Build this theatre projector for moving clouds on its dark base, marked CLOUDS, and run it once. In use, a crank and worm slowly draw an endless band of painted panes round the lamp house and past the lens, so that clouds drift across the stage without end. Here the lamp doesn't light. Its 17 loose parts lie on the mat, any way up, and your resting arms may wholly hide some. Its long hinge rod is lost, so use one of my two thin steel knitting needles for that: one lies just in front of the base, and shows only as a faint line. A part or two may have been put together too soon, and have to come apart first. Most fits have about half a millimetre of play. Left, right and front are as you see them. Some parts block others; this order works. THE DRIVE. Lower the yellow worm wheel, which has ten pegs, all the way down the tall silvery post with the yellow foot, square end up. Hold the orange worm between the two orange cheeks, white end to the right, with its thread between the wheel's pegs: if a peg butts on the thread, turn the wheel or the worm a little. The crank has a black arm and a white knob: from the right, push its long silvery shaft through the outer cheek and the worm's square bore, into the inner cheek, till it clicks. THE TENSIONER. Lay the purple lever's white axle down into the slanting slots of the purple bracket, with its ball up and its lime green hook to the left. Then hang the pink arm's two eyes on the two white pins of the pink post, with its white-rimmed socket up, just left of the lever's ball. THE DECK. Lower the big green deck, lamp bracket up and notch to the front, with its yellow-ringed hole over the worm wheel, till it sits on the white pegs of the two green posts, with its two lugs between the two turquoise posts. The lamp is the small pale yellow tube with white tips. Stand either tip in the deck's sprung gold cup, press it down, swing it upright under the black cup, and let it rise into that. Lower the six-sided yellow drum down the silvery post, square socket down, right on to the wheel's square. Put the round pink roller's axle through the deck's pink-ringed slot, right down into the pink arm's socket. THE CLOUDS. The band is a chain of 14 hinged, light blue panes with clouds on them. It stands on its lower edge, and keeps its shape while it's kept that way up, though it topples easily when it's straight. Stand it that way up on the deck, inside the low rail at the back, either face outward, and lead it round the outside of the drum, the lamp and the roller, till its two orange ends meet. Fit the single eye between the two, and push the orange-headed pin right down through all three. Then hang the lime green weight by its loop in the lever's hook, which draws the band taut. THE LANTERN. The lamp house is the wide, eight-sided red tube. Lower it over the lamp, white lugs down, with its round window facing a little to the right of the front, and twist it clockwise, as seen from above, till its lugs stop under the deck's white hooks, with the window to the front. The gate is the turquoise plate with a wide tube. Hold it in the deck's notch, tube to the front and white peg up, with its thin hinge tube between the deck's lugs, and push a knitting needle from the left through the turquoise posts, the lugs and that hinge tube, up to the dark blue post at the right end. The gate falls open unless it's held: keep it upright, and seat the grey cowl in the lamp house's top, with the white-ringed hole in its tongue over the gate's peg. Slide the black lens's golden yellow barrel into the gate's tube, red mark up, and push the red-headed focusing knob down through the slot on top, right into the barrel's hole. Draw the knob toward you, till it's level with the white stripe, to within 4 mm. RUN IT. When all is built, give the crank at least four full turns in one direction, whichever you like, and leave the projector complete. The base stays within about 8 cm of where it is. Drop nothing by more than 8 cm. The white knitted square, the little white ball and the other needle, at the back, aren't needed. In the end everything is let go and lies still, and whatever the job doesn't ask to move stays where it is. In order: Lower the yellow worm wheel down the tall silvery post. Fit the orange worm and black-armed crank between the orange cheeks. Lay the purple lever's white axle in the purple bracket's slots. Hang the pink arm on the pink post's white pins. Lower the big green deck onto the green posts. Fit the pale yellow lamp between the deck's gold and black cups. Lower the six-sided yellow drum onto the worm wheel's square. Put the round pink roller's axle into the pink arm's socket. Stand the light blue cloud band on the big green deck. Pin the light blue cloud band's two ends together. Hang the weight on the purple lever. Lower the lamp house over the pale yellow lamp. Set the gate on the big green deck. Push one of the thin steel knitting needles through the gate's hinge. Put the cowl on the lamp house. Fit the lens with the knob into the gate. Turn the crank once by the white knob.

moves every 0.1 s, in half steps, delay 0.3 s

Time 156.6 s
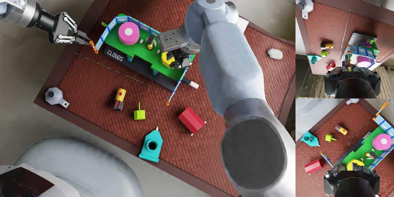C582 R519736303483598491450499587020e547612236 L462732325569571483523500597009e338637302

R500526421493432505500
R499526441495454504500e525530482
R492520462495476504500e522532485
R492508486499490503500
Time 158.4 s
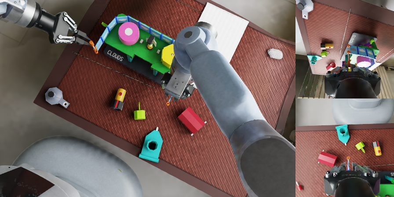C582 R519747284488597479412500548020e553620232 L462732325569571483523500597009e338637302

R500504500497500499480
R501500502499500498480
R500502500500500500490
hold
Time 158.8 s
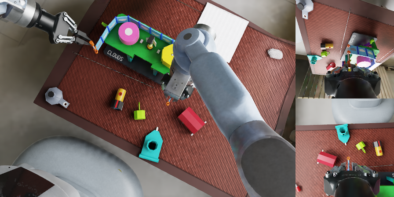C582 R519748284489597479412500548011e553622232 L462732325569571483523500597009e338637302

hold
hold
hold
hold
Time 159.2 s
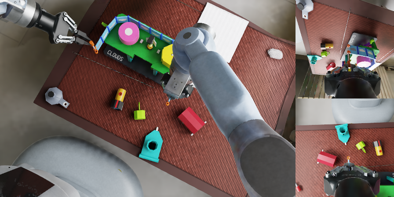C582 R519749284489597479412500548003e553622233 L462732325569571483523500597009e338637302

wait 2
R484500504500512500498
R469500509500522500498
R460498513500528500498 L508500493
R452498516498532501498 L518500485
R450496525500536500498 L526500478
R451498534500538500498e495518510 L529498474
R453496539500542500498e497522510 L535498474
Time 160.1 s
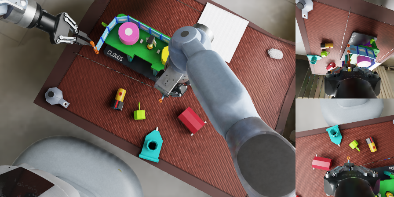C582 R510749289483597482427500568003e552623234 L464732323569571484523500597009e339638303

R451498546500546500498 L540498474
R457498550500546500498 L545498477
R464498552500546500498 L548498480
R474498550500548500498 L546498485
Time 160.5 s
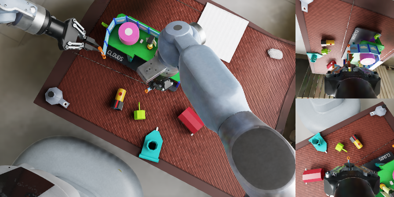C582 R502748296479597488450500586003e550626237 L471732319569571484523500597009e343638305

R482498548500548500498 L541498489
R489500545501546502498e506526498 L537498497
R493500543501546502498e507528497 L535498502
R497498542501546502498 L533500507
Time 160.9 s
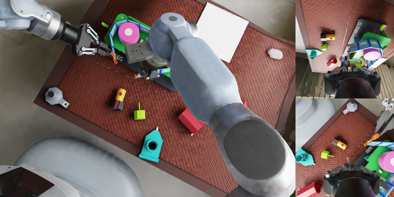C582 R496748307476597496484500599003e549629240 L480732316569571483524500597009e349639309

R500498540500542500498 L531500510
R505498537500538500498 L528500513
R506498534500534500498 L527498515e520512507
R506498528500530500498 L522498518e517512506
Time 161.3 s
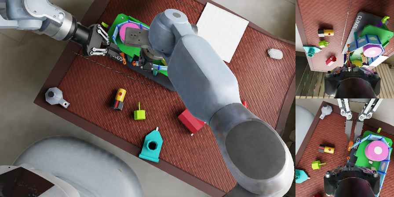C582 R496748317476597505521500598003e549633240 L487732316569571483524500597009e355640312

R507498525502526499498 L521498516
R503498514501514502498 L517498517
R501498504e494480507 L515498516
Re492478507 L508498510
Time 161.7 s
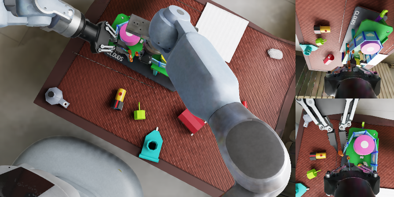C582 R498748322478597510540500592003e549635240 L492732319569571483524500597009e359641313

L502498506
hold
hold
hold
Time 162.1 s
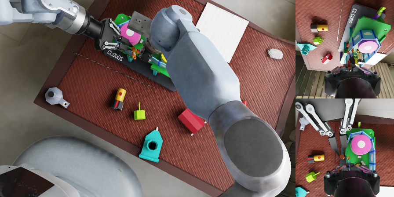C582 R498748322477597510541500591003e549634240 L493732320569571483524500597009e361641314

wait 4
L501502504
L503504507
L505504509
L507502508498500501492
L508500510
L509500512
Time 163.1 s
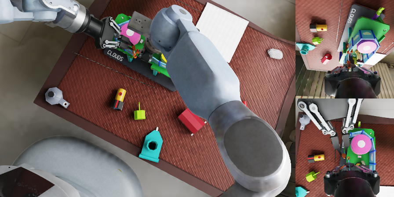C582 R498748322477597510541500591003e549633240 L494733321569571483523500597009e362641314

L507500506
L506500504
L506500504
L503500503
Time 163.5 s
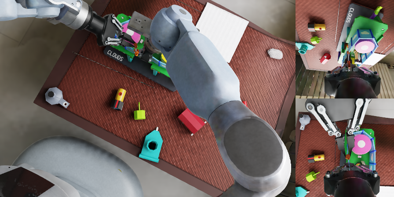C582 R498748322477597510541500591003e549633240 L495733323568571483523501597009e364642315

hold
hold
hold
hold
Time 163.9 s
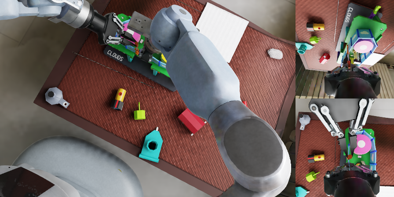C582 R498748322477597510541500591003e549633240 L495733324568571483523501597009e364642315

L502498499503500501492
L502502499
L502506499
L500510500
L498512501
L498514501
L499518503
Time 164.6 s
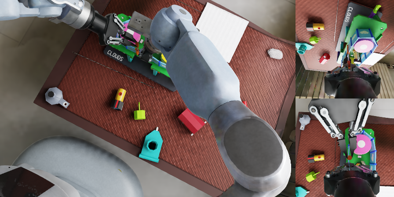C582 R498748322477597510541500591003e549633240 L496733324568571483523500597009e365642315

L498520501
L498520501
L498518501
L498518501
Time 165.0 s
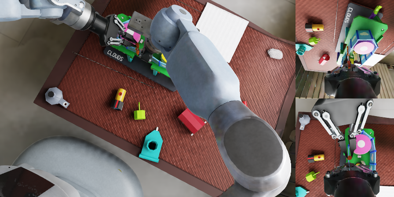C582 R498748322477597510541500591003e549633240 L496736324568571483523500597009e365643315

L498512501
L498512501
L498516501
L498514501
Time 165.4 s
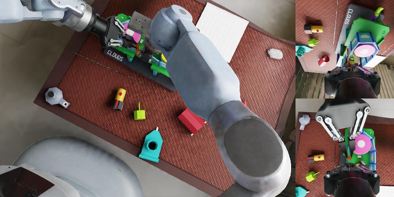C582 R498748322477597510541500591003e549633240 L496738324568571483523500597009e366644315

L498512501
L498510501
L498510501
L498506501
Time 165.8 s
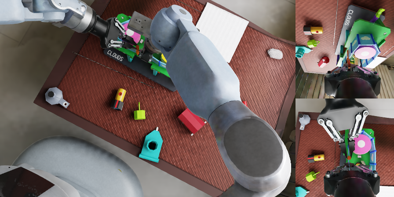C582 R498748322477597510541500591003e549633240 L496740324568571483523500597009e366645315

L498504501
hold
hold
hold
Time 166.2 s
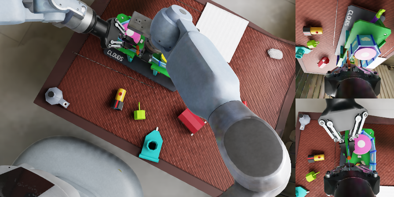C582 R498748322477597510541500591003e549633240 L496741324568571483523500597009e367645315

hold
R500500500500500500514 L498502501500500500516
R498500501500500500510 L498502501500500500516
R500500500500500500507 L500502500498500501513
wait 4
